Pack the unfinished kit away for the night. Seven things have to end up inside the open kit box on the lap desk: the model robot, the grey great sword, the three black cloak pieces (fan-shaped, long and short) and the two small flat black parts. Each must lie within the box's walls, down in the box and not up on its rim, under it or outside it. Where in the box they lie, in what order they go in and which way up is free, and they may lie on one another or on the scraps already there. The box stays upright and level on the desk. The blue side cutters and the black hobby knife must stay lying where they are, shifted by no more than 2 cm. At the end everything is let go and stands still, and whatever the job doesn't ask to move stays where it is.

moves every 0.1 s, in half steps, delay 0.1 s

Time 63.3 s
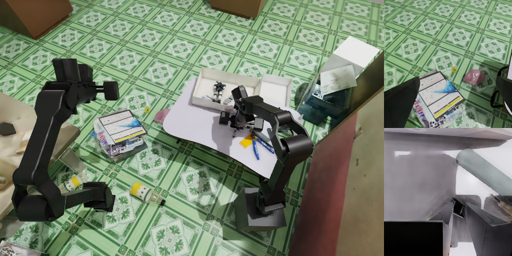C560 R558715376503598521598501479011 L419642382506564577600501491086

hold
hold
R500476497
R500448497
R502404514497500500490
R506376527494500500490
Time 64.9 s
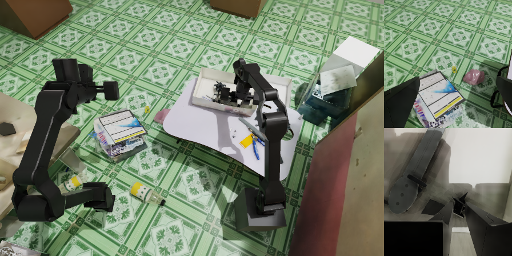C560 R562713406505599510598497478011 L419642382506564577600501491086

R500502500500500500516
hold
hold
hold
hold
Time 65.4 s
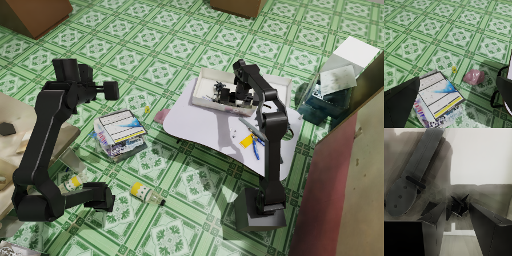C560 R562714406505599510598497478026 L419642382506564577600501491086

R500470497500490500500
R502440496499482501500
R516422491499456501500
R529422482496432501500
R542436478496416501508
R547444474496414504508
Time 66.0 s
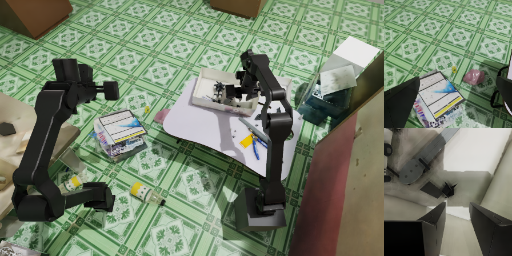C560 R565698403499600508598499521030 L419642382506564577600501491086

R551460470498412504511
R555468469501410504507
R561486466504410504512
R563498465505412506508
R560522465507414507509
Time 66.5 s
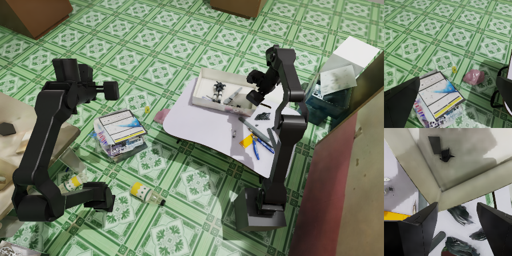C560 R577691394487599505556504583048 L419642382506564577600501491086

R557540467508416506500
R542554475507432507500
R532556482505448506500
R515532489503476503500
R504512496500492500500
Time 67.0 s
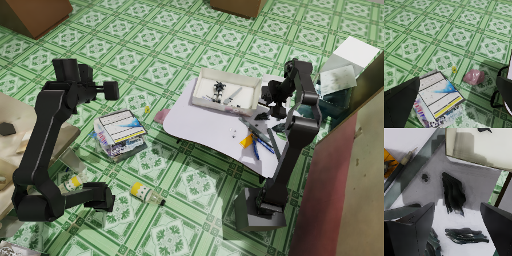C560 R586701386479598502507500600052 L419642382506564577600501491086

hold
hold
hold
hold
hold
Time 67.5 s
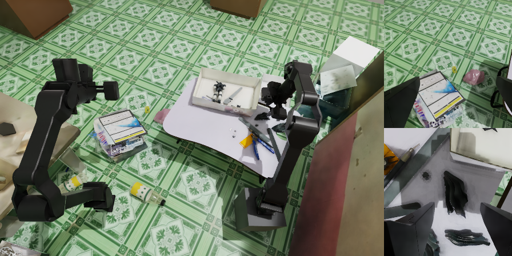C560 R586701386479598501508501600052 L419642382506564577600501491086

R498534504
R496572504500500497500
R496576501
R496558501
R497530503
R499514501
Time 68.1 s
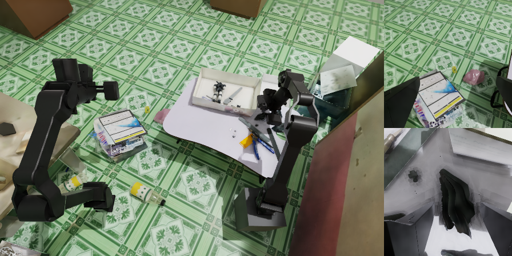C560 R585715386480598501508500600052 L419642382506564577600501491086

R497504500500500500465
R499504499500500500465
R499504499499500501479
R499502499499500501487
R500502500500500500487
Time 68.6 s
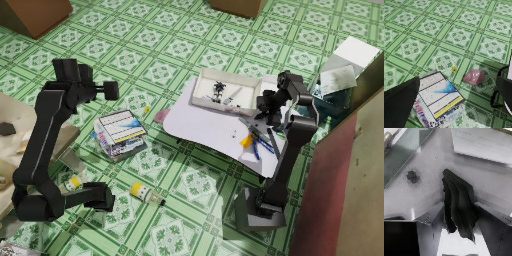C560 R585715386480598501508500600030 L419642382506564577600501491086

R500502500500500500487
hold
R504480499
R507458496503502500490
R514414504509508498490
R517386507513514499490
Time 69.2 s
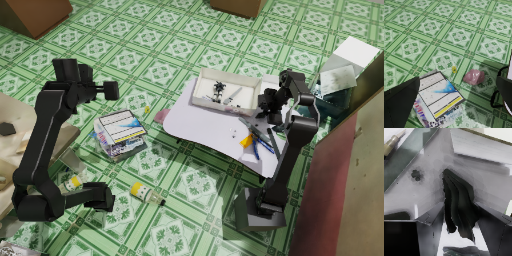C560 R586708386480598503509499600030 L419642382506564577600501491086

R500376527516520499490
R485384540514524501490
R454422568514524504490
R436460585514526506490
R425508592512526508490
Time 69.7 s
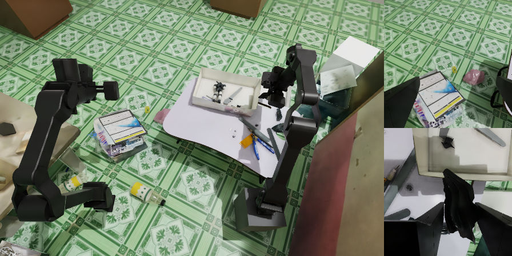C560 R580686401482597518529488595030 L419642382506564577600501491086

R423536591512526511490
R431562581512522511490
R437578573511520512490
R455580552505516509490
R473576535503512506490
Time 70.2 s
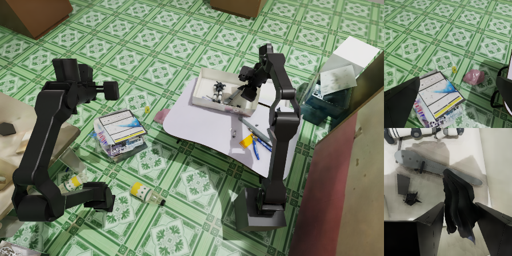C560 R563702420478593529547484587030 L419642382506564577600501491086

R488556519500506503490
R494538511
R498518504500500500517
R500506503500500500517
R500500500500500500514
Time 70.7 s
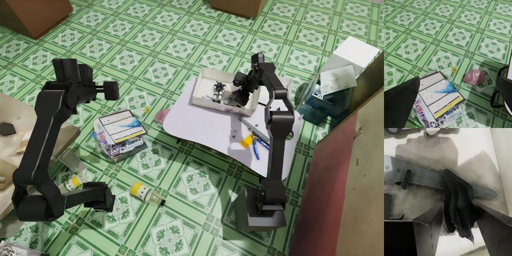C560 R562711422478593529549485586049 L419642382506564577600501491086

hold
hold
R500496503
hold
R500496500
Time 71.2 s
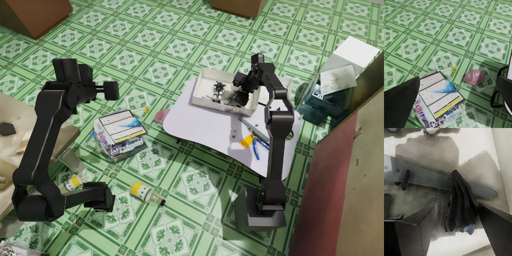C560 R562711422478593529549485586046 L419642382506564577600501491086

hold
hold
hold
hold
R508470490500498497500
R515440478500496497500
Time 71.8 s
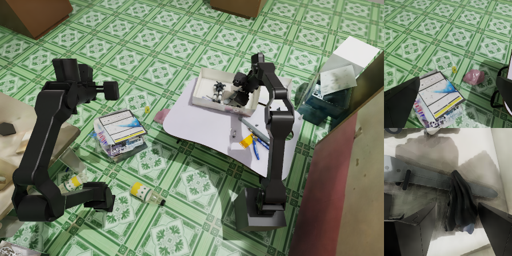C560 R562711422478593529549485586046 L419642382506564577600501491086

R536414457501488489500
R551408437499480484500
R568426420497472479507
R580450412495470477507
R584478408493466477510
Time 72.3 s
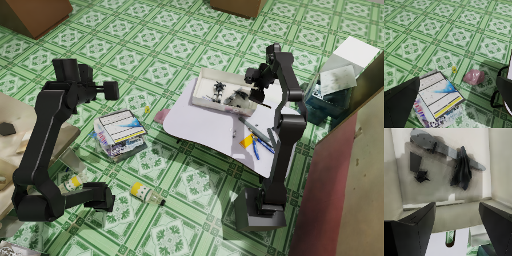C560 R575691406486596524530481593053 L419642382506564577600501491086

R585492407491466478505
R588510407490466480509
R588520407490464480506
R588536410490466482506
R585544412489468485500
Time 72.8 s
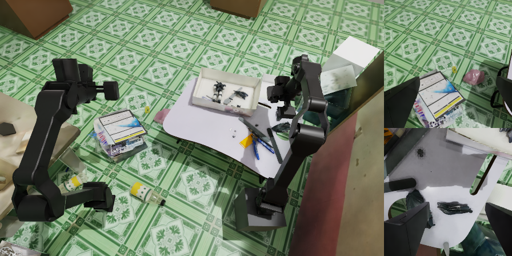C560 R597694381496599514497485599063 L419642382506564577600501491086

R570552429491478490500
R554554446493484493500
R525534474496492496500
R508512490
hold
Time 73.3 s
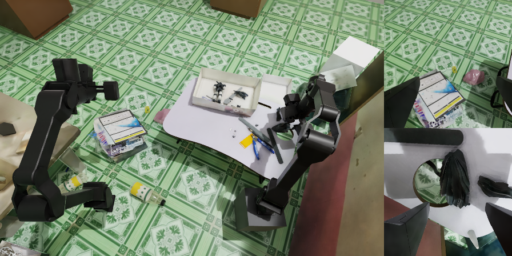C560 R608703369500600509484491598064 L419642382506564577600501491086

hold
hold
hold
R477512499501502501500
R452524495
R458548498500500503496
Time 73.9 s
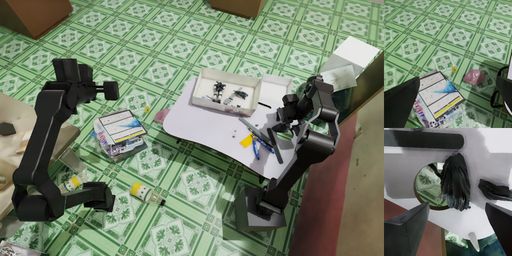C560 R604706369499600510485490598064 L419642382506564577600501491086

R479564503
R497556503
R499540501500502500505
R500522503
R499512501
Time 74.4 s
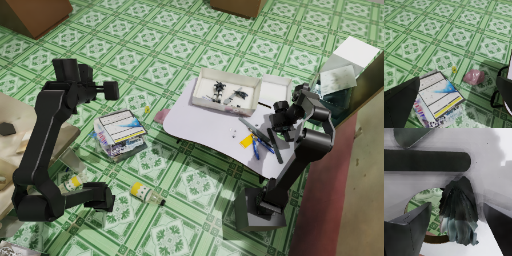C560 R601716369499599510486490598059 L419642382506564577600501491086

R500506500500500500465
R500504500500500500465
R500502500500500500478
R500502500500500500484
R500502500500500500484
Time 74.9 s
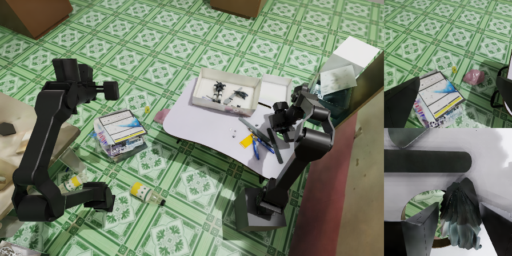C560 R601717369499599511486489598041 L419642382506564577600501491086

R500502500500500500484
R499478499500502500490
R499456499500504500490
R475428517504522502490
R449414530506538503490
R427418544507552505490
R423432546508556506490
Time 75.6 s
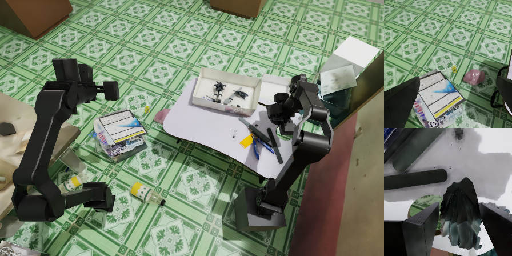C560 R593702375500599512508488599041 L419642382506564577600501491086

R421444550510560508490
R420450551511564509490
R421458553512564511490
R422464554512566513490
R423472558513564515490
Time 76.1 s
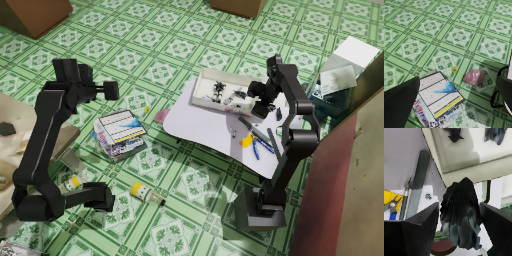C560 R574690390502598519559483579041 L419642382506564577600501491086

R420478561513564515490
R422494565513562518490
R421506568513560518490
R434536570510556518490
R445558571512554516490
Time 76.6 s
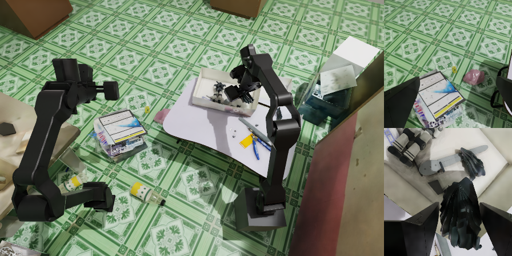C560 R556690407503596528593487535041 L419642382506564577600501491086

R470570557509542513490
R489570542508532509490
R499554525504516504490
R502540517501508501490
R500518508501502501517
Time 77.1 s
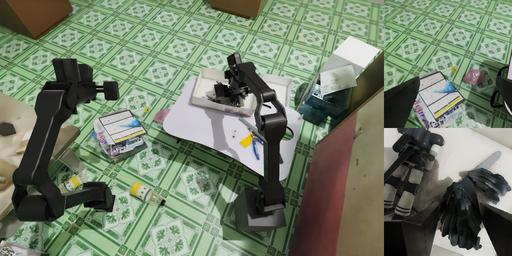C560 R554706417504595531599492512041 L419642382506564577600501491086

R500508503500500500517
R500502500500500500515
R499498501
hold
hold
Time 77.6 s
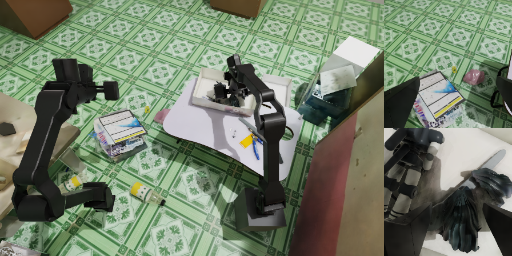C560 R554707417504595531599492512058 L419642382506564577600501491086

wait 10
R502466487
R506434473499502501500
R546420458491508502500
R586426449484512501500
R619452447480516502494
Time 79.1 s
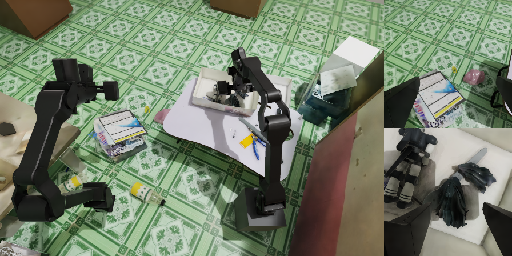C560 R562694410504597525600494507058 L419642382506564577600501491086

R626472448480516502494
R628492451479516503495
R630502453477516505500
R628522457480514507495
R627538458483514508500
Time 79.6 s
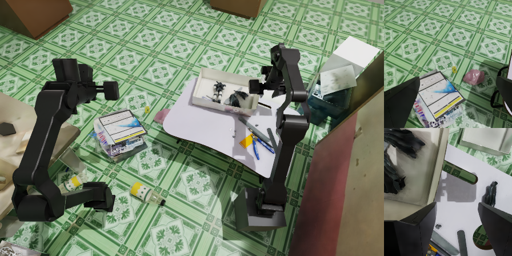C560 R595692398503600507600497494047 L419642382506564577600501491086

R599554467487510506500
R572562475491508505500
R532540487496502504500
R510514496
hold
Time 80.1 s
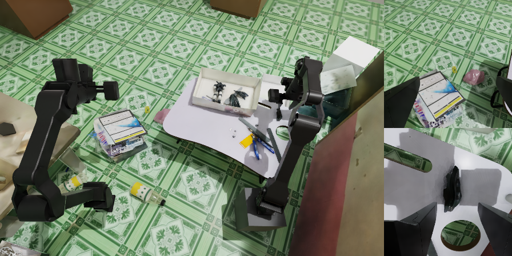C560 R611703393499600501599501488046 L419642382506564577600501491086

hold
hold
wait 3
R500532503507502499500
R498568504514504498500
R498572504513504499500
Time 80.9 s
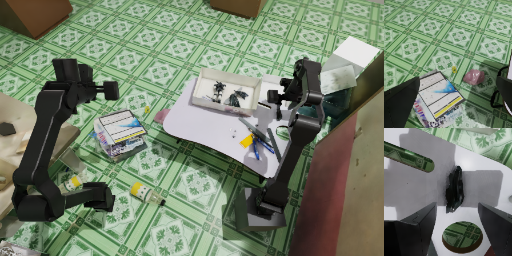C560 R610709393500600505599501488046 L419642382506564577600501491086

R500556506506502500500
R501530501
R501516501
R500506500500500500464
R500504497500500500464
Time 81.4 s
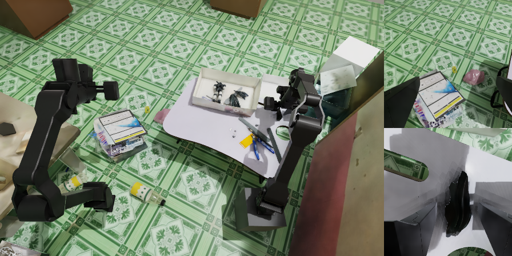C560 R610716393500600507599501487031 L419642382506564577600501491086

R500504497500500500479
R501504499500500500485
R501504499499500499485
R500502497499500499485
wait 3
R499476501
R499452499500496500490
